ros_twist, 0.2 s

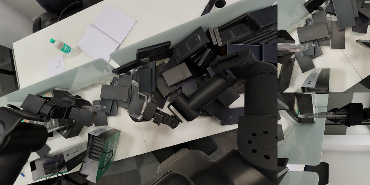R 327 -13 273, 89 45 0, 45 -89 0, 105. L 426 145 360, 0 0 -100, -56 83 0, 13. Camera 230 -123 877, 18 9 -98, -61 -77 -18

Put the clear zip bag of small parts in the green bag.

right_twist: {linear: {x: -0.056, y: -0.091, z: 0.026}, angular: {x: 0.00, y: 0.00, z: 0.00}}
right_gripper: {position: 0.106}
left_twist: {linear: {x: -0.104, y: 0.283, z: 0.041}, angular: {x: 0.00, y: 0.01, z: 0.48}}
left_gripper: {position: 0.000}
